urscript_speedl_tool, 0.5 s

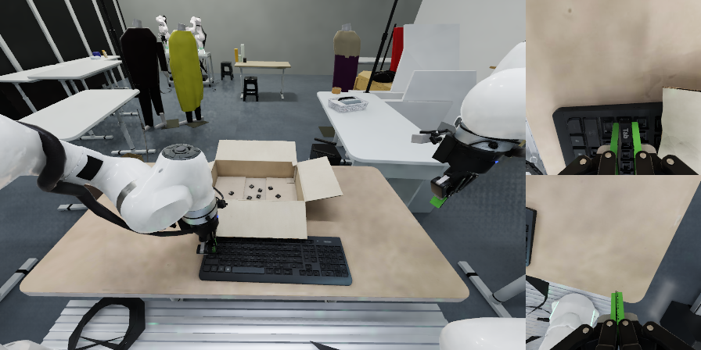R 452 361 366, 0 100 0, 94 0 34, 0. L -145 542 348, 0 100 5, 2 -5 100, 14. Camera 574, 1 61 79, 100 -2 0

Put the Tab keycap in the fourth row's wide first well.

speedl(in_tool([0.000, 0.000, 0.000, 0.00, 0.00, 0.00]), a=5) # right
rq_move(254) # right
speedl(in_tool([0.006, 0.000, 0.003, 0.00, 0.00, 0.00]), a=5) # left
rq_move(255) # left
